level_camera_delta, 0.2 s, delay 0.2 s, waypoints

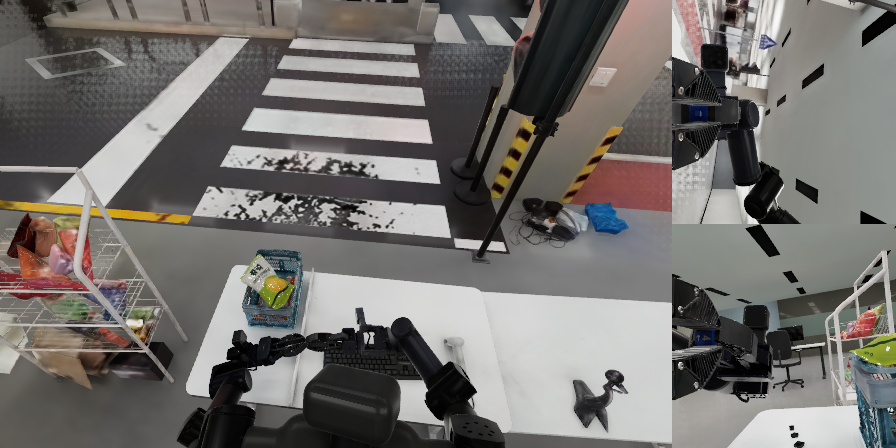R -70 1100 495, -100 1 -4, 1 99 -12, 15. L -99 1095 492, 94 -34 8, 4 -12 -99, 15. Camera 1332, 1 72 69, 100 -2 0

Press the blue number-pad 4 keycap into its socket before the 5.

R508501501501499493485 L495501500497497505509
